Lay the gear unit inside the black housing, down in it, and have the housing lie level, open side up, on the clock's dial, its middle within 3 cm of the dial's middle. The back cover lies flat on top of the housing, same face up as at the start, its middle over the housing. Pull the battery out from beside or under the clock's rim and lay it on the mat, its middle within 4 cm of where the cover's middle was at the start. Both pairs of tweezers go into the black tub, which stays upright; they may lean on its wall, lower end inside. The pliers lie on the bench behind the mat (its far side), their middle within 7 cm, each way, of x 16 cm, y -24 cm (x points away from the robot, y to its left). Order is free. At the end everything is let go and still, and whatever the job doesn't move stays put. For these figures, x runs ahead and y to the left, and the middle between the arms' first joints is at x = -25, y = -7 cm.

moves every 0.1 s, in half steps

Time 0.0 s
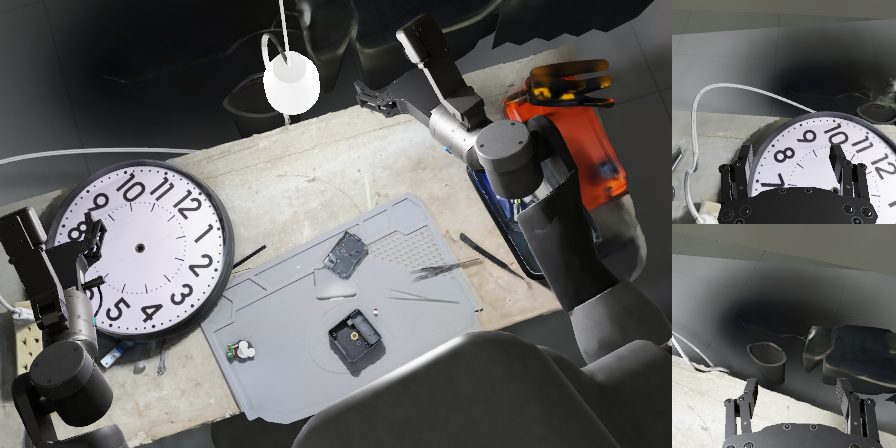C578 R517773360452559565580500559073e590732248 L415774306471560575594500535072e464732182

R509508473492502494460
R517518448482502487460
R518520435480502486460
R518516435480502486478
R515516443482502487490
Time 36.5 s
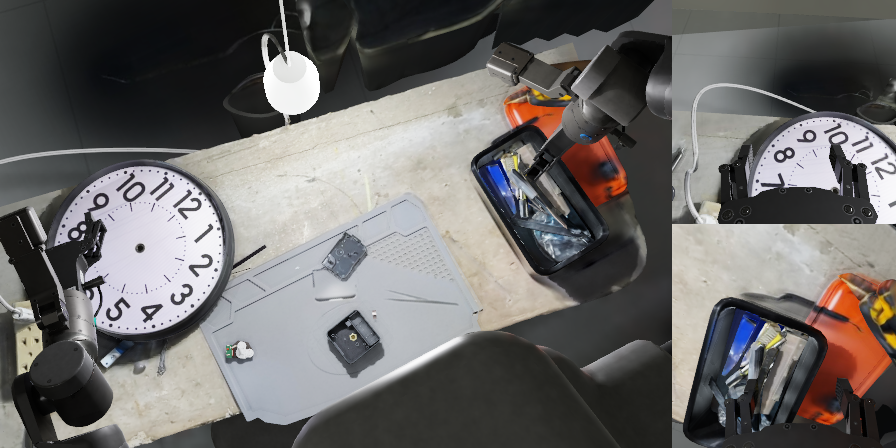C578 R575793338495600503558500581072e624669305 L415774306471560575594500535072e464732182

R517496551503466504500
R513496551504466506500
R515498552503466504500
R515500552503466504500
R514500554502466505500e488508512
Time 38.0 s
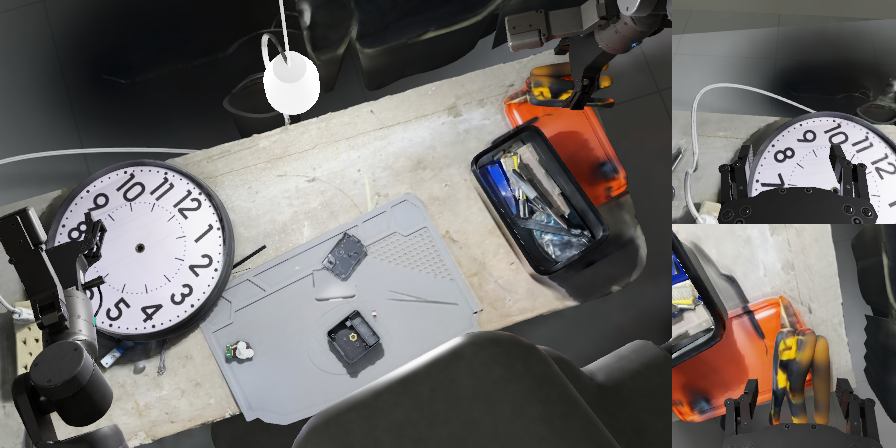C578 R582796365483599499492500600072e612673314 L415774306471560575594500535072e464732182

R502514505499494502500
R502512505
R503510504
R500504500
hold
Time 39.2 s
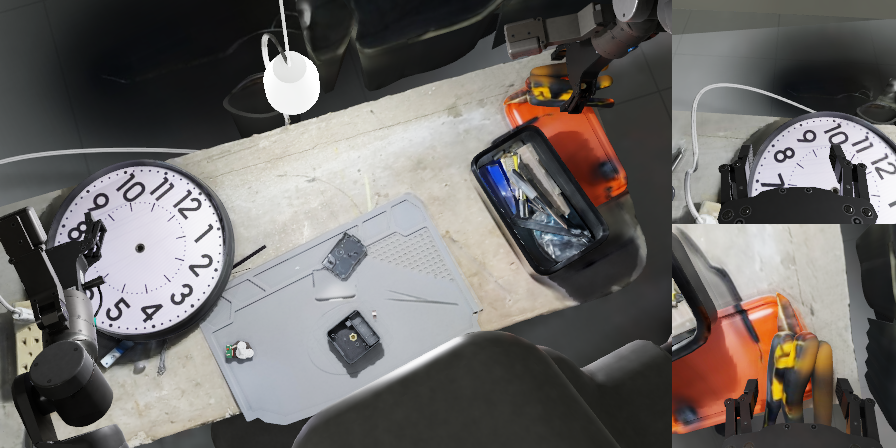C578 R583803366483599498489500599072e608678316 L415774306471560575594500535072e464732182

R501510503
R499512502
R497514501
R499516502
R499510502
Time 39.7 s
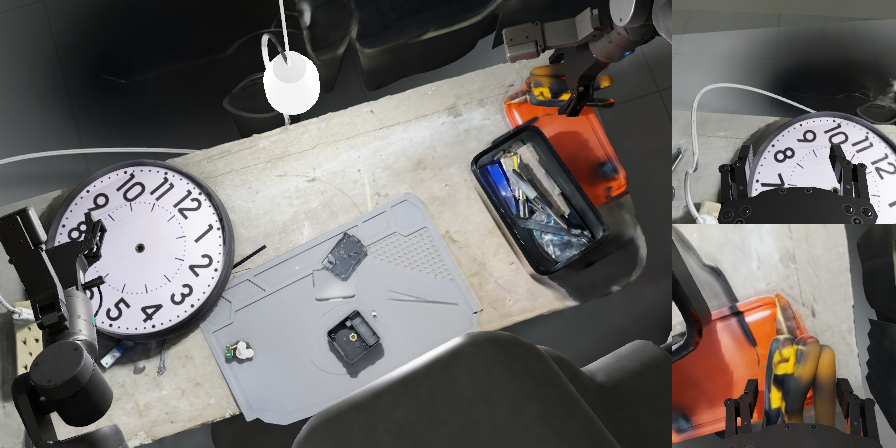C578 R583806366483599498489500599072e606681316 L415774306471560575594500535072e464732182

hold
hold
hold
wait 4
R501500494500498500460
R503500490500498500460
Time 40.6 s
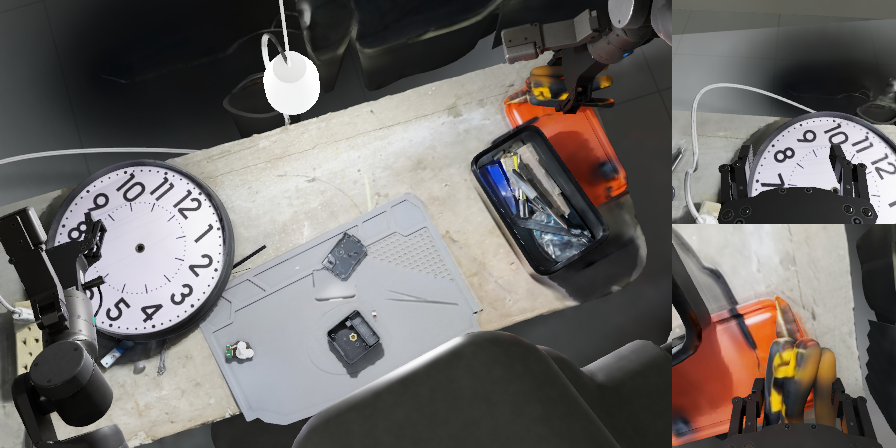C578 R583807365482598498489500599051e606681316 L415774306471560575594500535072e464732182

R504500491500498500460
R504498500501500498460
R504498500501500498460
R504498500500500500460
R501476498
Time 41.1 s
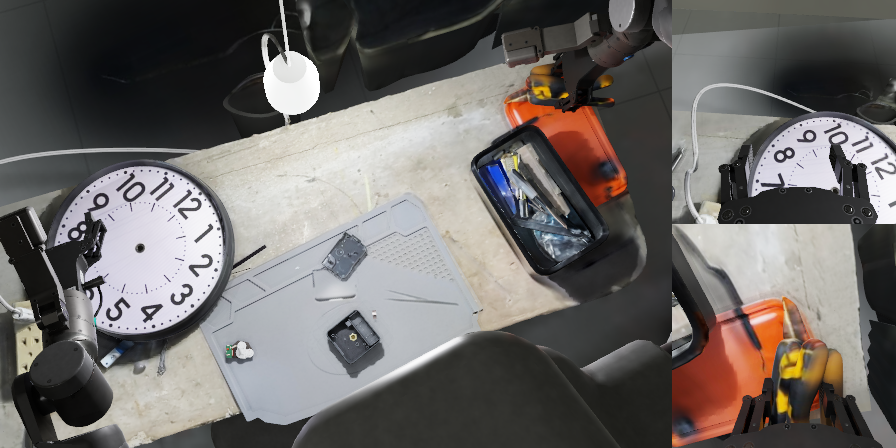C578 R583806364483598498489500599043e607680316 L415774306471560575594500535072e464732182

R499454497
R470434492500496500490
R446426482
R429444476501494503490
R431466473501494503490
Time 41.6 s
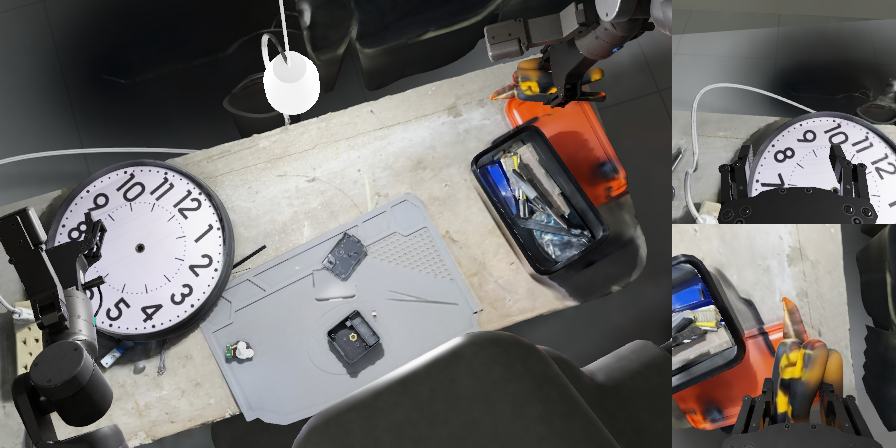C578 R574793360484599498487500599043e613671314 L415774306471560575594500535072e464732182

R434478472499494502490
R433484474500494500490
R427490475502494501490e491508505
R425494472501494503490e491514505
R427496471501494503490
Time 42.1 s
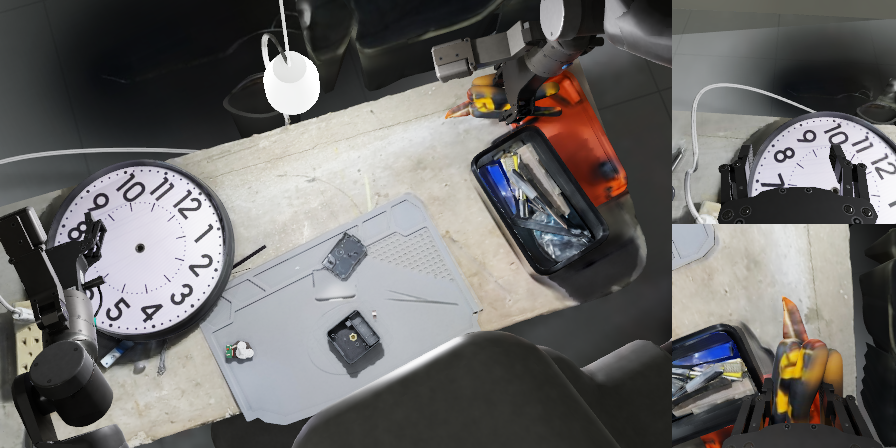C578 R557790354484599497483500599043e611671315 L415774306471560575594500535072e464732182

R428498469499492502490
R427498471499494502490
R429498472500494500490
R428498469
R428498469499494502490
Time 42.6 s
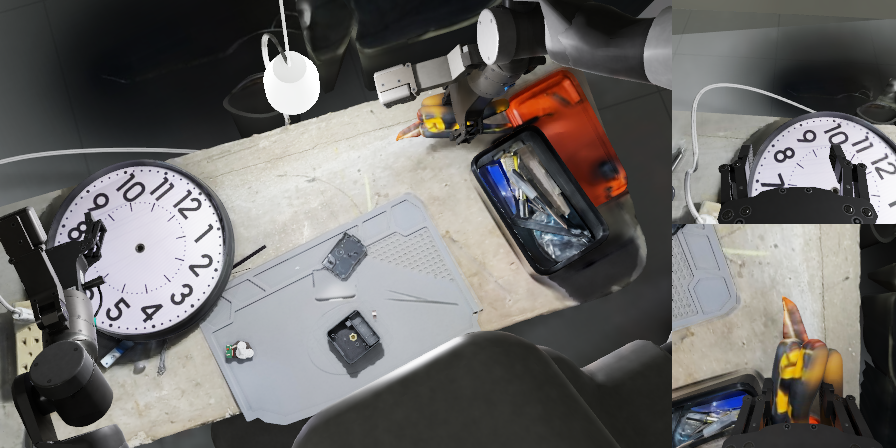C578 R540790347484599497479500598043e603674319 L415774306471560575594500535072e464732182

R429498467499494502490
R430498470499496502490e470522507
R428498469499494502490e468524506
R434516472499494502490
R439532474
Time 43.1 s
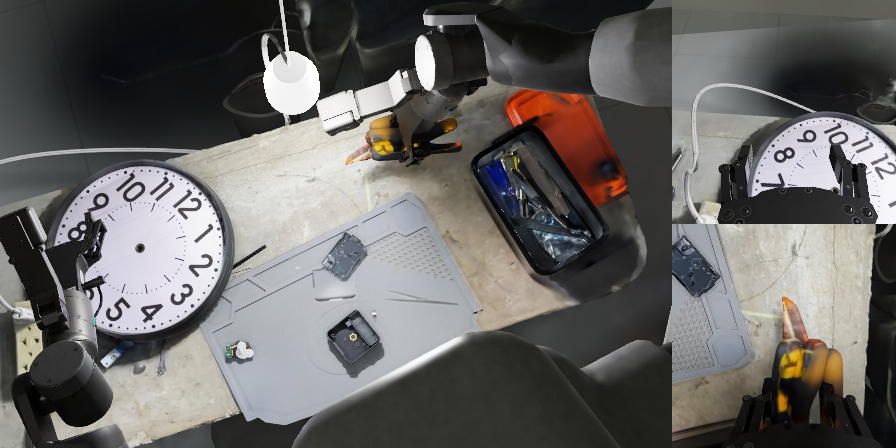C578 R523792339483598495474500597043e594679322 L415774306471560575594500535072e464732182

R453536477500498500490
R475518488
R490522497
R496532503
R495534497
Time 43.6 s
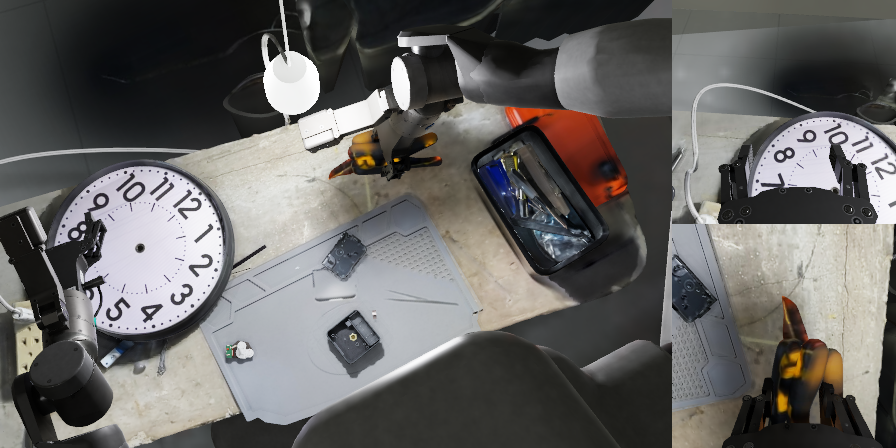C578 R518800337483599495473500596043e588684322 L415774306471560575594500535072e464732182

R496526498
R498520499
R498512499
R498510499
R497512501
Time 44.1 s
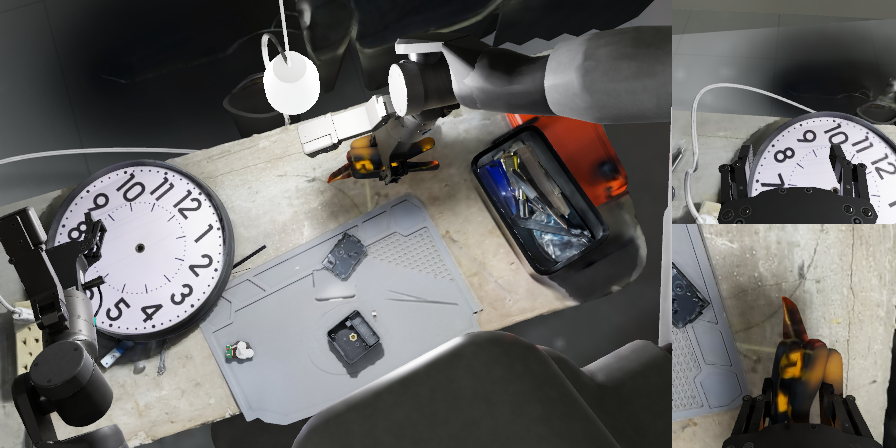C578 R518804337483599495474500596043e586687322 L415774306471560575594500535072e464732182

R498514499
R500514500
R500514500
R500508500
hold
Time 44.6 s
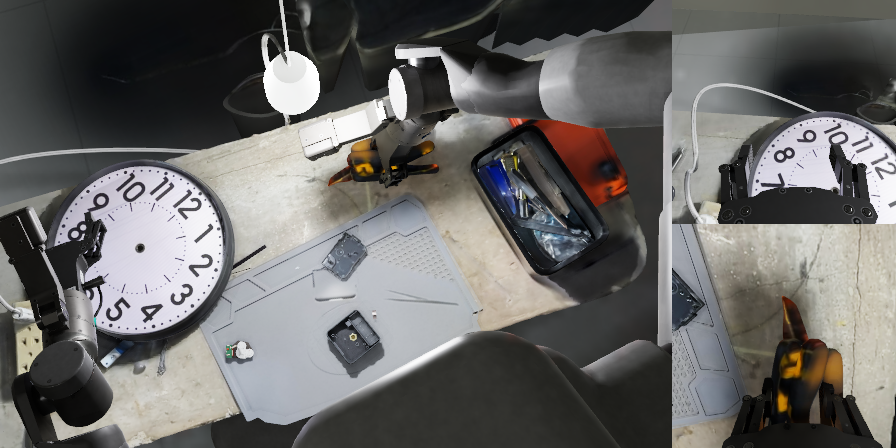C578 R518807337484599495474500597043e585689321 L415774306471560575594500535072e464732182

hold
hold
R497498501500498500525 L526506493496510498500
R497496501500498500525 L549510486490520497500
R501478503500500500521 L565514481486524497500
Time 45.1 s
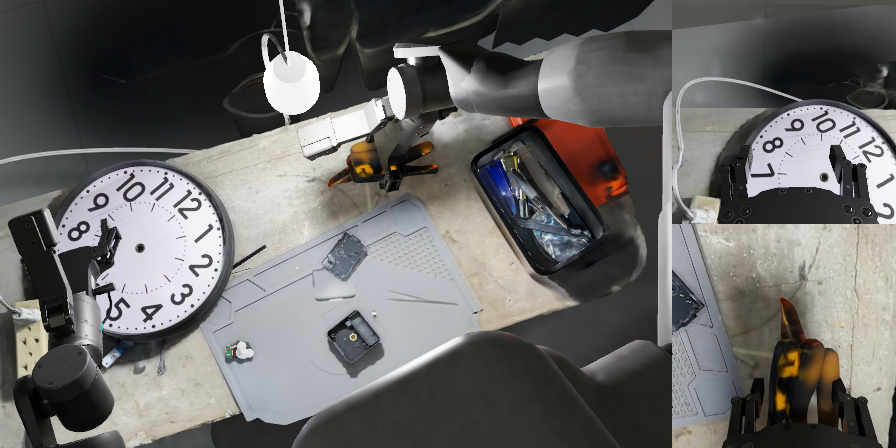C578 R517806337483598495473500596064e585688321 L421776304479563574596500527072e462731180

R504466502500500500505 L570512481486526497500
R504470502 L554510484490520497500
R513460506499504502500 L553510484489520499500
R527446513498508504500 L564514478487526498500
R522452515498508504500 L555510483489522499500
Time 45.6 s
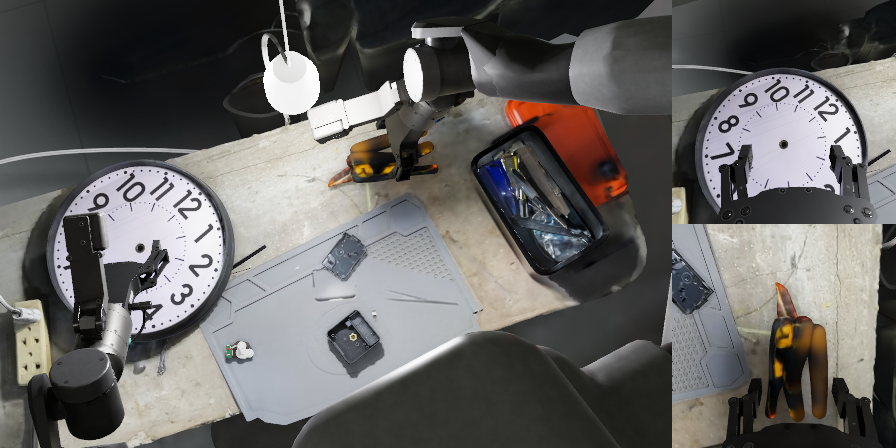C578 R521796340482598496476500597066e593682321 L437779300495571570600500507072e456728175

R530460517499510506500 L551512483488520501500
R545462522498514508500 L562512483488524501500
R547466527498516508500 L554508486491522500500
R545472527497516510500 L554508486491522500500
R550476529497516510500 L560510483487524503500
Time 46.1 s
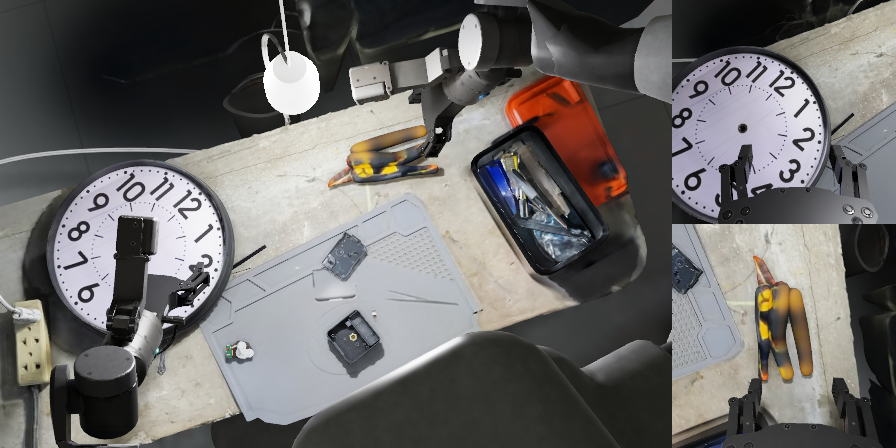C578 R532788346474597497488499599066e605677318 L451782295508578562599500487072e450726175

R550482529498516508500 L555508487490520502500
R543484526498514508500e541500476 L557506488490522502500
R546488525498514508500e539502475 L564510483487526503500
R540494522500512504500 L553506488491522505500
R532496516498510504500 L554508486491522505500
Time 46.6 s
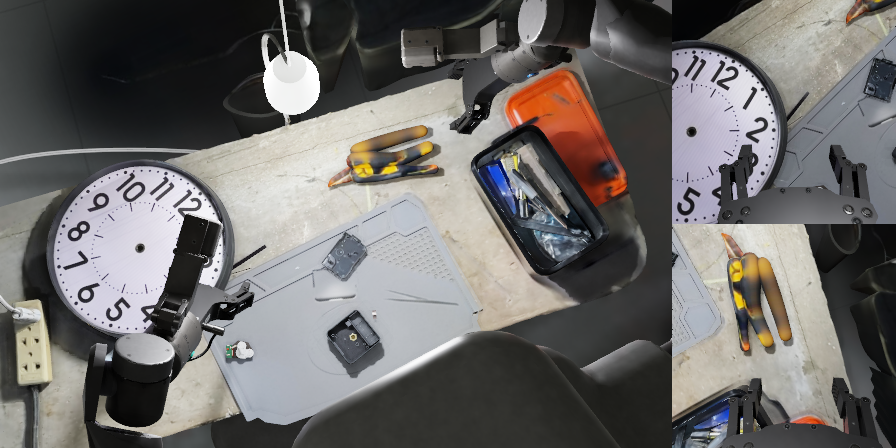C578 R542785353468595501500499600066e614675312 L465785291517584551595500468072e445725178

R525494512497510505500 L562510482489524504500
R526496511499508502500 L554508486491520505500
R513500504 L554508486491522505500
L562510483490526506500
L552510485491520505500
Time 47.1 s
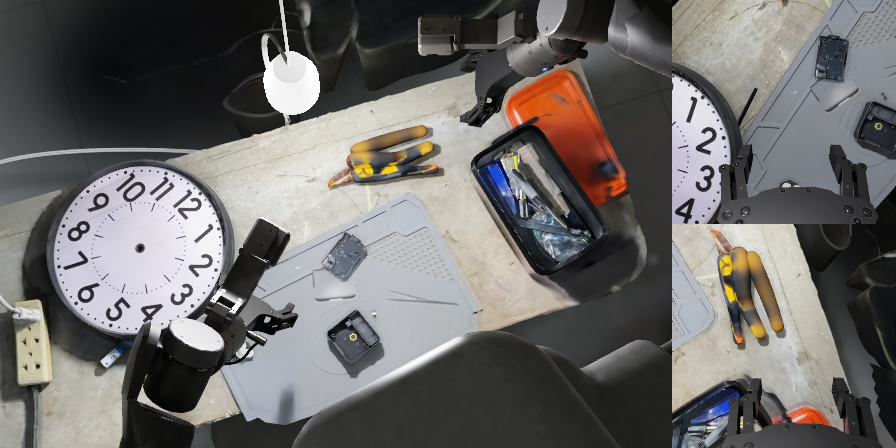C578 R546784355467594502504499600066e616675311 L480787286522589539586500450072e441726186

L554512486491520505500
L560516483489524508500
L556514485492522507500
L554518484493522505500
L559524480492522507500
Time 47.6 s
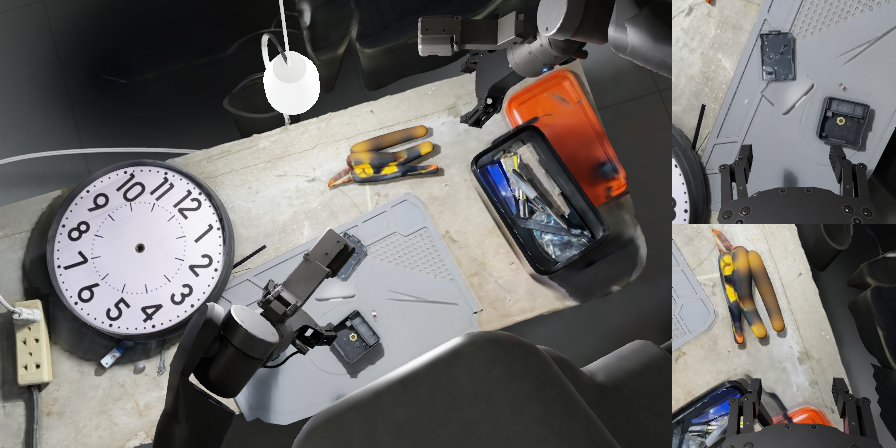C578 R546784354467594501504500600066e616675311 L494792282523593527575500434072e440727195

L556524481492522507500
L548524484493516505500
L536522486495512506500e553522501
L536520482494508504500e540516500
L529516485495506502500
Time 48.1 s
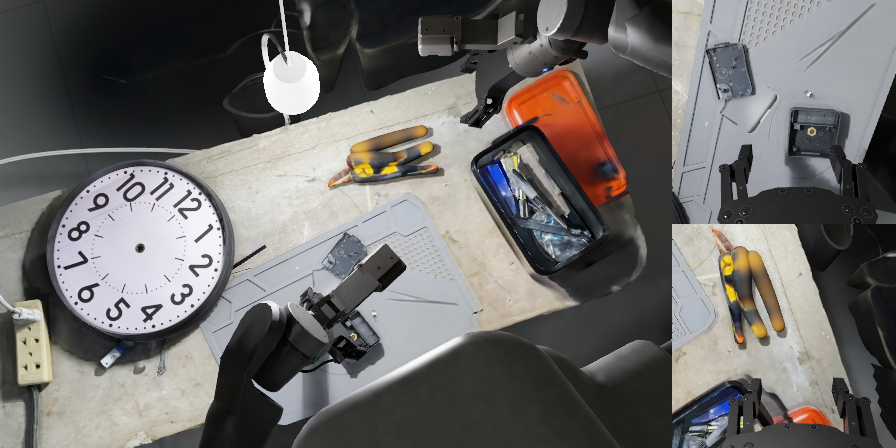C578 R546784354466594501504500600066e616675311 L504797278521596520566501425072e448731198

L521514490495506502500
L515512492
L512512495499504502500
L510512494
L512512493499504502500
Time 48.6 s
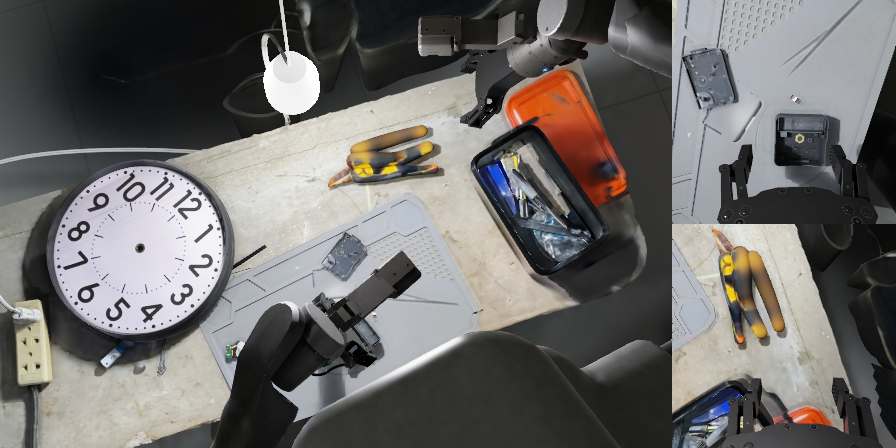C578 R546784354466594501504500600066e616675311 L507800277520596517563501423072e451732199

L512512495
L509508495
L503504499
L501502498e512504495
Le512502495
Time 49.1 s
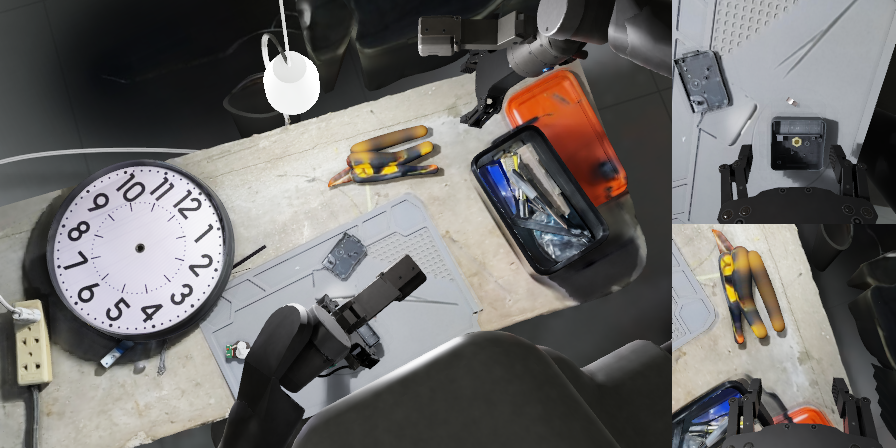C578 R546784354466594501504500600066e616675311 L508801276519597517562501422072e452732199

L504500497
hold
hold
hold
L501510498498502499500
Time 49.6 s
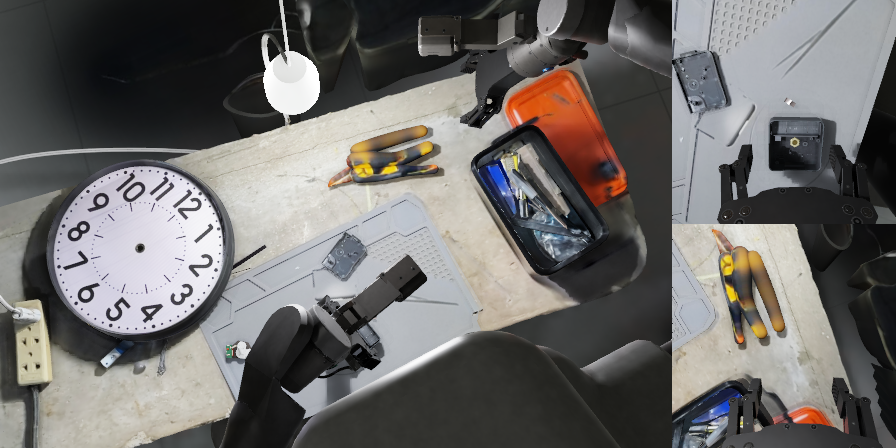C578 R546784354466594501504500600066e616675311 L508802276520596517562501422072e453732198

L503520495
L499522493
L501518494
L500510496e519504485
L501510498e523504485
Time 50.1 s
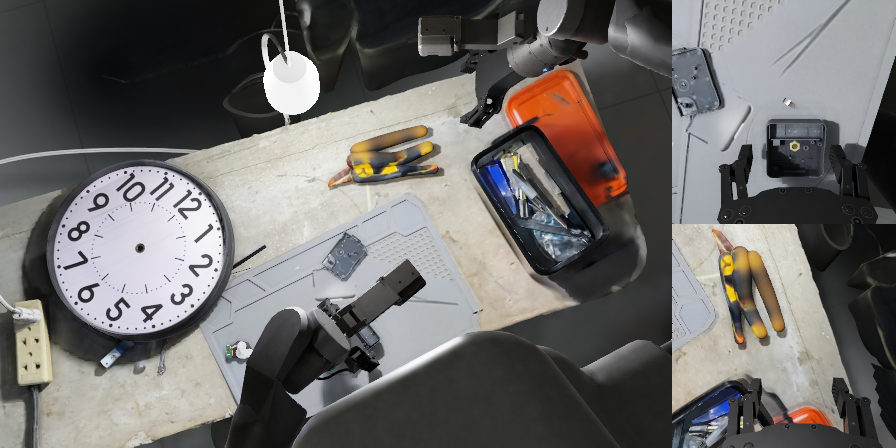C578 R546784354466594501504500600066e616675311 L508806275520597517562501421072e455733196

L504514495
L502516496
L498514499
L498508499
Le512502493
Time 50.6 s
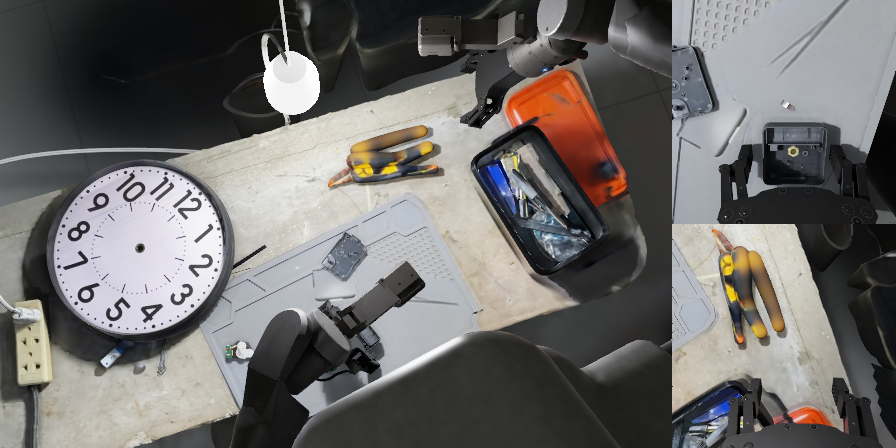C578 R546784354466594501504500600066e616675311 L508808275520597516562500421072e457733195

Le511502492
L504500495
hold
hold
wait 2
L500500500500502500460
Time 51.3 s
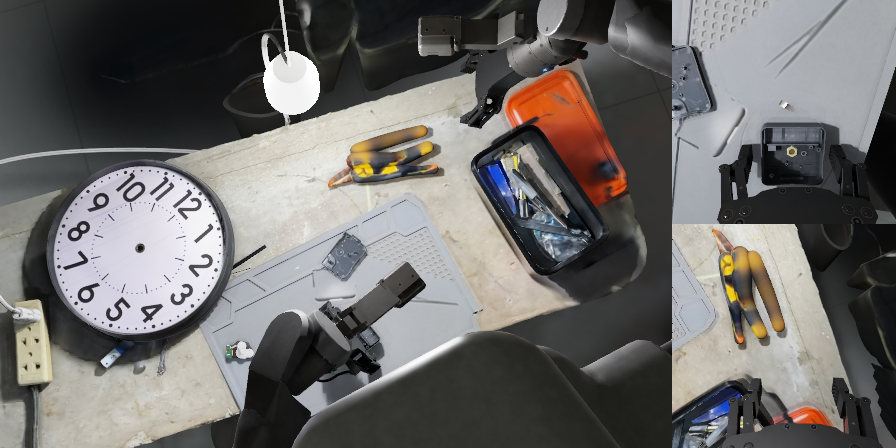C578 R546784354466594501504500600066e616675311 L509808275521597516562500421066e458733195

L500500500502502501460
L499500502502500501460
L500500500500500500460
L496480500500502500460
L492458503500504500460
